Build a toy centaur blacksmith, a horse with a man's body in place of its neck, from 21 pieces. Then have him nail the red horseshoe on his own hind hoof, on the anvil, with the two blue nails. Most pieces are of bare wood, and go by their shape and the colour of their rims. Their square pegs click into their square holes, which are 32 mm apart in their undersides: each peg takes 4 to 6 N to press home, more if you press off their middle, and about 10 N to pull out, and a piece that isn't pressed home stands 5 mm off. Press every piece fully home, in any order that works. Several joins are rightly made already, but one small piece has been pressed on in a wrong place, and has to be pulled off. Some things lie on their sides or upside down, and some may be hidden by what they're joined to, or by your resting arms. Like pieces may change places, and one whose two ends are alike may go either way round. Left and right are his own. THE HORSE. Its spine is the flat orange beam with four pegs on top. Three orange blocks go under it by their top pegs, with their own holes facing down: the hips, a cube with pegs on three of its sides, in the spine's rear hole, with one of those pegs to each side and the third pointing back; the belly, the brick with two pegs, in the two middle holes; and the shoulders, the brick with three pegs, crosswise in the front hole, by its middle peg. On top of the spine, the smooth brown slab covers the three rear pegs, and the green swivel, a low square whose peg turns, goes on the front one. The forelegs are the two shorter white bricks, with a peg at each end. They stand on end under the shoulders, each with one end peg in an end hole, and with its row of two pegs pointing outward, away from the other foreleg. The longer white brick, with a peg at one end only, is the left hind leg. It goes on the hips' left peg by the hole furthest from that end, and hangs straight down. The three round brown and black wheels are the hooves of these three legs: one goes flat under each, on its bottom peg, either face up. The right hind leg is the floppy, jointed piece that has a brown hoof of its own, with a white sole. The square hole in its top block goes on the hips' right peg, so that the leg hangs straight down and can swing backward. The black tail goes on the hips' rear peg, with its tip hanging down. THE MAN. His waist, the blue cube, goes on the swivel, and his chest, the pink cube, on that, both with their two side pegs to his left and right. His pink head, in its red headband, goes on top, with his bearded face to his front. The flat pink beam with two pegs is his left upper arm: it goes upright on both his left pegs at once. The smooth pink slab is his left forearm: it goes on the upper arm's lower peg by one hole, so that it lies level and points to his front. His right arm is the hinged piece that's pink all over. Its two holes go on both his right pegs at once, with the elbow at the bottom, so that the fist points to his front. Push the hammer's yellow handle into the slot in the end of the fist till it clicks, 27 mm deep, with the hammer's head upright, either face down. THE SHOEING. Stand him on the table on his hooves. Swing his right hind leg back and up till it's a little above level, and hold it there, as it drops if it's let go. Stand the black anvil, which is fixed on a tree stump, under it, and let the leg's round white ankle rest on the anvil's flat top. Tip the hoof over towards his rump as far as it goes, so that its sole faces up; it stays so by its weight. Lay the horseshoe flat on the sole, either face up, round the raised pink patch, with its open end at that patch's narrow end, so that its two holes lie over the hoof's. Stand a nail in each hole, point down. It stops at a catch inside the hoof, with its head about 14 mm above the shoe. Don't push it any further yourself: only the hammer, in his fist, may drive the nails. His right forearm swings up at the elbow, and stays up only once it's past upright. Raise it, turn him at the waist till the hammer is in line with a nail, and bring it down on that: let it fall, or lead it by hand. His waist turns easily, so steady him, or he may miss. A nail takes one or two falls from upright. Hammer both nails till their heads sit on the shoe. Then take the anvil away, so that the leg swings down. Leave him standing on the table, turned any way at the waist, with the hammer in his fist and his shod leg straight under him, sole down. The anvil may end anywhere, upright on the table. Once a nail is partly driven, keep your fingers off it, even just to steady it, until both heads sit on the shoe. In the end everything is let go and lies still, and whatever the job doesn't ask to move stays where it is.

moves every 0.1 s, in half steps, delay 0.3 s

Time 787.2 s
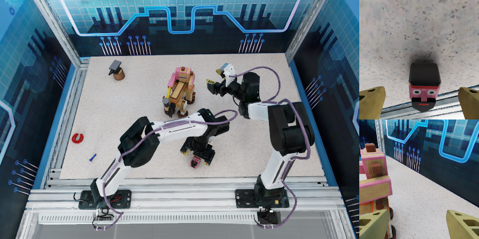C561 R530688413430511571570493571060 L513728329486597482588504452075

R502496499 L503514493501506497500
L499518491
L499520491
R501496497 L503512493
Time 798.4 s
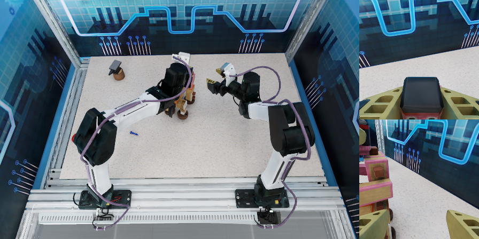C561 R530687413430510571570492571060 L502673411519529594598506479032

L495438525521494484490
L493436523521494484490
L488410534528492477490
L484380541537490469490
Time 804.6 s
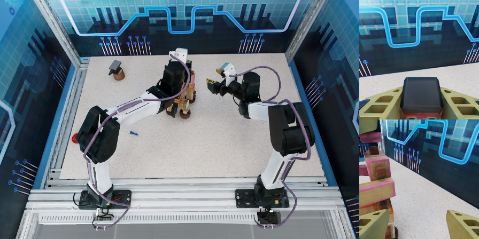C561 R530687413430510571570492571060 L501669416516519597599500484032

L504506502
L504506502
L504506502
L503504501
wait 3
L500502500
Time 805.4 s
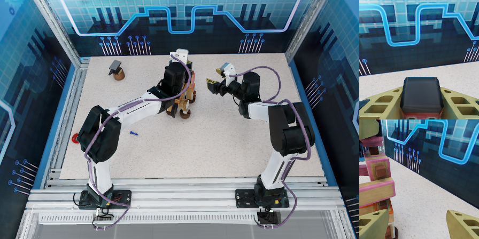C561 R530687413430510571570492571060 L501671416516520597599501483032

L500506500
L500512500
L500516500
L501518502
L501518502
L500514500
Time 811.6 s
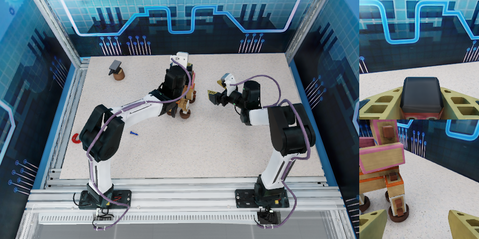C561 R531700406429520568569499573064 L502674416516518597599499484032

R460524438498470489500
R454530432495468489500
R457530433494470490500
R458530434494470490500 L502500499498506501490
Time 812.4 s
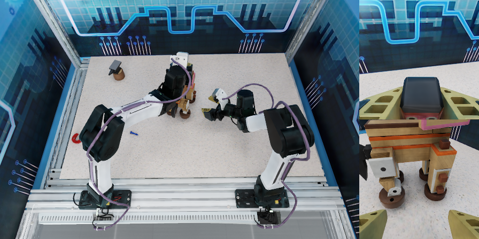C561 R522712391419532549552500585064 L502674416516518597599499484032

R477518475496486498500 L507500496498516501490
R476514485497490499500 L507500496498518501490
R474514488497490499500 L506500494498520501490
R475510495500492500500 L506500494498520501490
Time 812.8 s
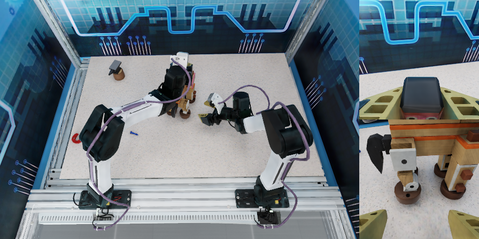C561 R518715387416535542546501589064 L502674416517518597599499483032

R478504502 L507500493498518501490
R477500508 L507500493498518501490
R477494512506498501500 L507500493498518501490
R481486519508498502500 L506500491497524502490
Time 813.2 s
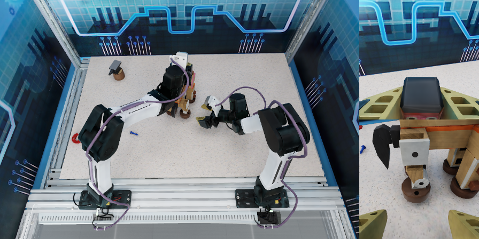C561 R515718384415537538542504590064 L502674416520518596598499480032

R487480520509500503500 L506500491497530502490
R490478521509500503500 L508500490497534502490
R490480518509500503500 L508500490497534502490
R492480517508500502500 L508500490498534501490
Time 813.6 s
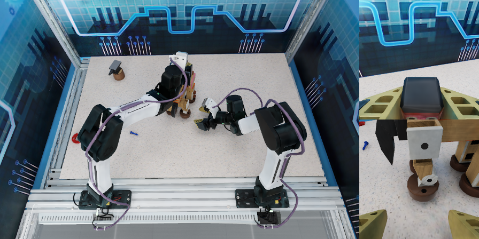C561 R513721383415539536541505591064 L502674417524517595597499476032

R492480517508500502500 L508500490499534503490
R492480517508500502500 L507500488499536503490
R492480517508500502500 L509502487499536503490
R492480517508500502500 L507502486498536504490
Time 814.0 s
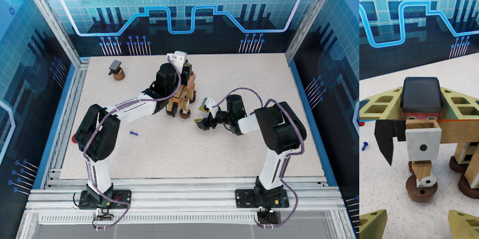C561 R513720383415538536541505591064 L503674417535518592594499465032

R493484514507500503500 L507502486498534504490
R495488510507500503500 L506502484498528504490
R494488509507500503500 L505502485498520504490
R494488509 L505502485498516504490
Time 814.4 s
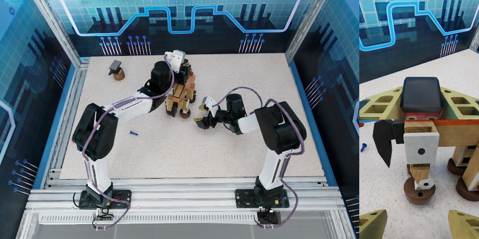C561 R513720384415538537541504591064 L503674417546517587588499453032

R494490509 L503502486498512504490
R494490509 L503502486497512502490
R494490509 L503502486497512502490
R495490508 L503502486497510502490
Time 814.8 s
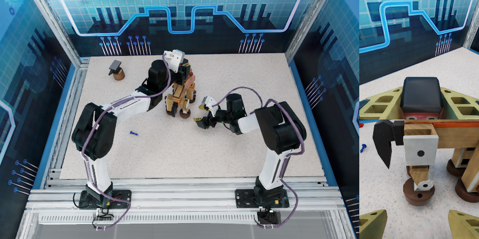C561 R513719385415537537541503591064 L503674417551517584586499448032

R495490508 L503502486497510502490
R495492508 L503502486497510502490
R495492508 L503502486497510502490
R495490508 L503502486497510502490
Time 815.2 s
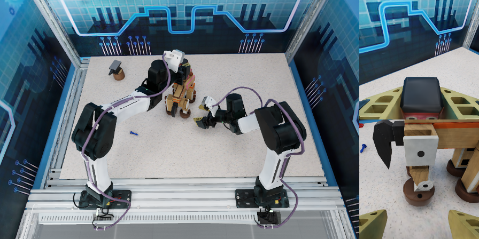C561 R513719385415537537541503591064 L503674417551517584585499448032

R495492508 L503502486497510502490
R495492508 L503502486497510502490
R495492508 L502502489497508502490
R495492508 L502502492
R495492508 L503500493
R495492508 L503502493
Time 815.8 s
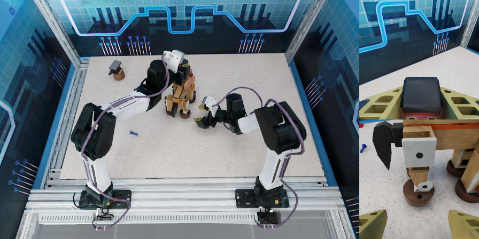C561 R513719385415537537541503591064 L503674416554518583584499446032

R495492508 L503500493
R496492505 L501500494
R499496503 L501500494
L503500493
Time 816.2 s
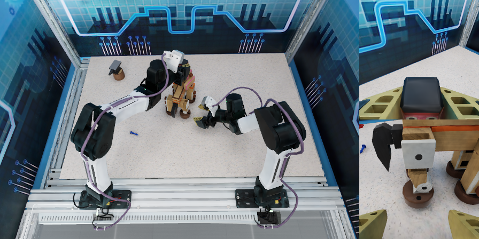C561 R512719385415536538541502591064 L503674416554518582583499445032

L501500494
L501500494
L501500494
L501502494
R494496499497498499500 L501502494
R487494499 L501502494
R478500502 L501502494
R472510504 L501500494
R471520507495498496500 L501502494
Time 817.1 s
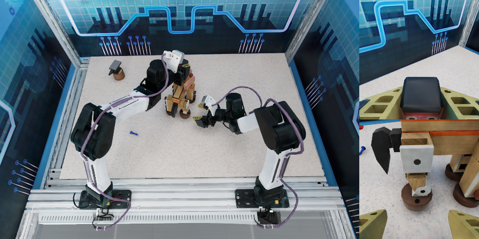C561 R512718386414535538541501591064 L504674416555518582583499445032

R470522509 L500502496
R470518512
R470518512
R471516514
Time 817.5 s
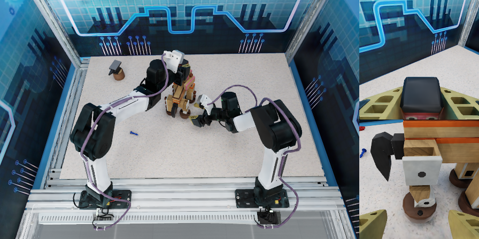C561 R507718387414536536539501592064 L504674415555518582583499444032

R470514517
R476508503
R482502490
R488498481487508506500
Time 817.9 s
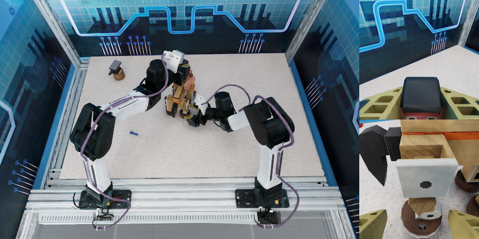C561 R502721388414537535538502592064 L504674415555518581583499444032

R493498474473512510500
R497498469461516513500
R496492467455518515500
R495480470455518515500
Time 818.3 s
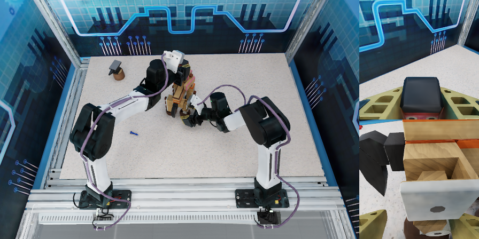C561 R498722388414537535539504592064 L504674415555519581583499444032

R495470470454518517500
R495468470453518516500
R496472467450518515500
R497472466449518514500
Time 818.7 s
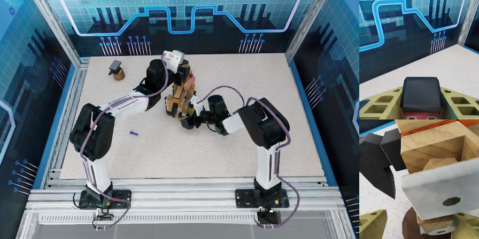C561 R496723385414538534546526585064 L504674415555519581583499444032

R497472466449518514500
R499470469449518514500
R501468471449518514500
R500468474448518515500
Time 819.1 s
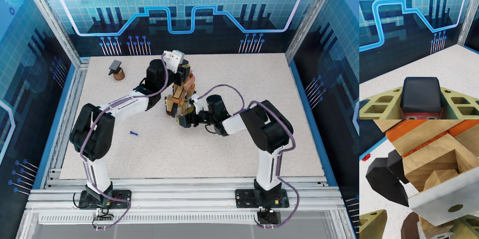C561 R495720382414538534550547573064 L504674415555519581583499444032

R500464474449516514500
R500462478449516514500
R500460481449516514500
R499456487449516514500
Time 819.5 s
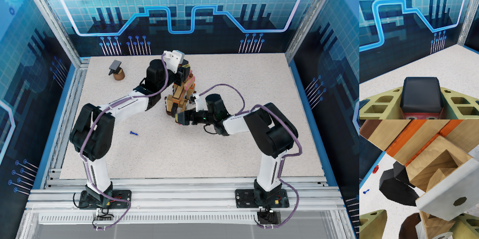C561 R494717380414540533552566554064 L504674415555519581583499444032

R496452491450516515500
R496448491454516513500
R497446492458514513500
R498446494464512514500
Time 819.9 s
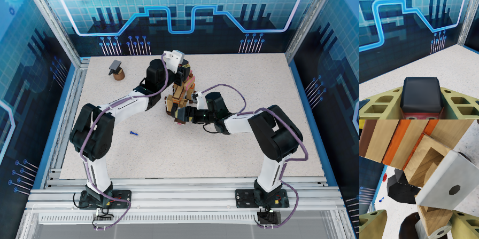C561 R494715378415542531551580531064 L504674415555519581583499444032

R500448496470510512500
R499450498474508512500
R500448500477508512500
R502448499481506512500
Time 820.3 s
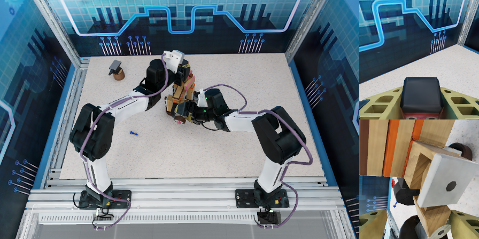C561 R494712378416545530549587508064 L504674415555519581583499444032

R502448499486504511500
R502450499490502511500
R503450501492500510500
R503452498497498509500
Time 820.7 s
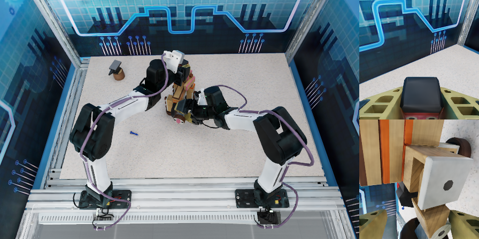C561 R494711378416547528547588493064 L504674415555519581583499444032

R502454496501498509500
R502454496503496508500
R502456496504496507500
R502456496504496507500
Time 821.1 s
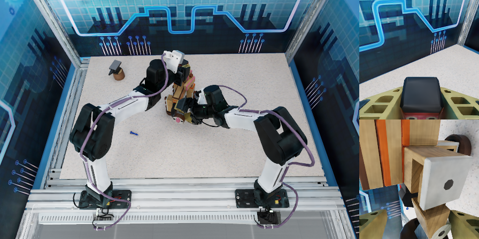C561 R494710378416547528546588487064 L504674415555519581583499444032

R502456496504496507500
R502456496504496507500
R503456498504496507500
R502456496504496507500
R502456496505496508500
R502456496507496507500
R502456496507496507500
R503456498507496507500
R503456498507496507500
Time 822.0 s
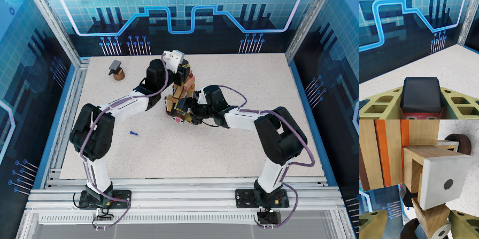C561 R494710378416547528545588486064 L504674415555519581583499444032

R503456498507496507500
R502456496507496507500
R503456498507496507500
R503456498507496507500
R503456498507496507500
R502456496507494507500
R502456496507494507500
R503462498506496506500
R503470501505498504500
R503472501505498504500
R503472501505498504500
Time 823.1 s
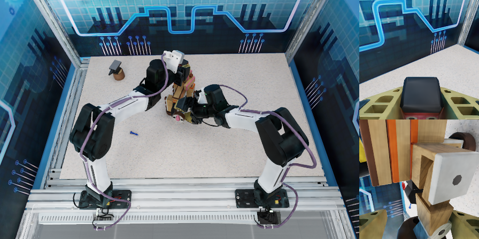C561 R494708377416546527544589487064 L504674415555519581583499444032

R503472501505498504500
R503472501505498504500
R503472501505498504500
R504474502
R504484502
R502492503
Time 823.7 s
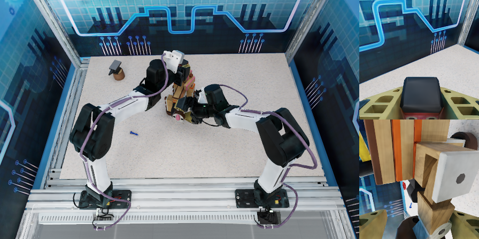C561 R494707377415546527544589487064 L504674415555519581583499444032

hold
hold
hold
hold
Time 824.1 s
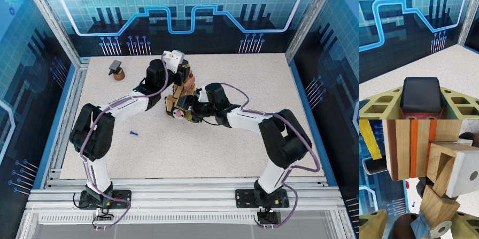C561 R494705377414544527543590489064 L504674415555519581583499444032

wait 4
L500494500500500500540
L500490500500500500540
L503482501503500498534
L504458507510500494510
L494428494513500491505
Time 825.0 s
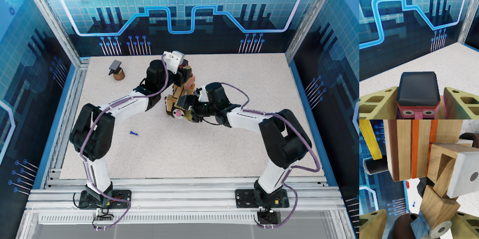C561 R494705377414544527542590488064 L503677414555523581583499444058

L483404478516500492500
L465370456518500491500
L451336441521498489500
L462352460522498486500
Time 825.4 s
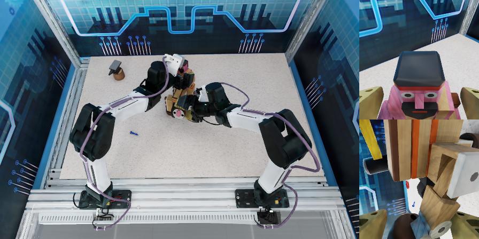C561 R494705377414544527543590489064 L502680413554529579583498444080

L447398484520498490500
L431454504513496494500
L417484511508494497500
L419478511514498496500
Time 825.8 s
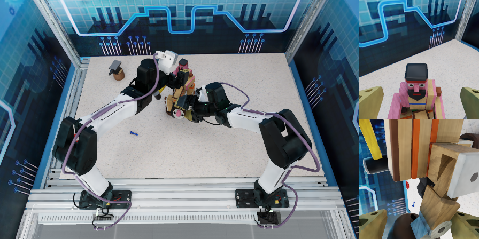C561 R494705377414544527543590489064 L496665404554524580583499444080

L429460512522500493500
L434456516525502491500
L461438518530504491500
L464432521532506491500
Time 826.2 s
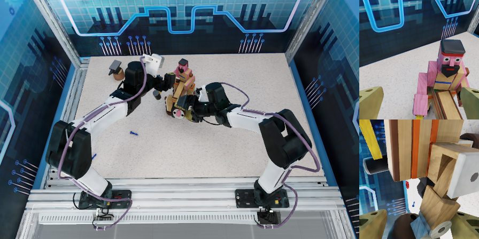C561 R494705377414544527543590489064 L482674406548532582587497450080

L459430524535506492500
L442444528535502492500
L459438524533502493500
L462440527534504495500
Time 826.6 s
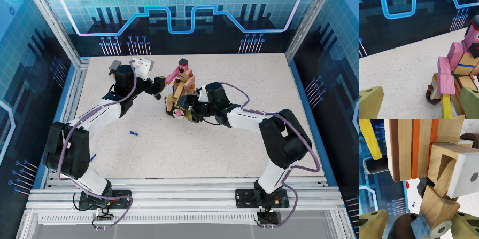C561 R494705377414544527543590489064 L472680407546535582588496453080

L458442531534506495500
L439458534533502496500
L456460531531504497500
L461470532529504498500
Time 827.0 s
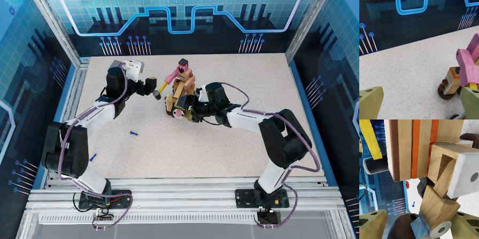C561 R494705377414544527543590489064 L462684409544534583589495455080

L458472534529506501500
L439478539529504501500
L453470535529504501500
L457472533529504501500
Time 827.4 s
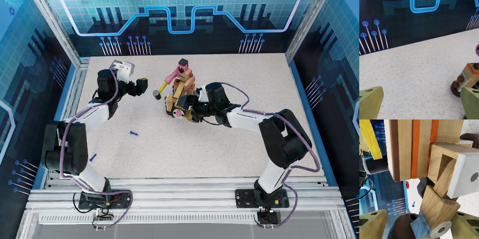C561 R494705377414544527543590489064 L452687411541533585590495458080

L455474534530506502500
L438482537528504503500
L451476534528504503500
L454476532528504506500
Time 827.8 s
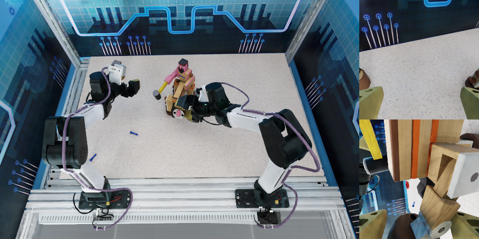C561 R494705377414544527543590489064 L442693413539533586592494460080

L453474535529504505500
L435484539528502506500
L447476536528504506500
L448472538529504508500
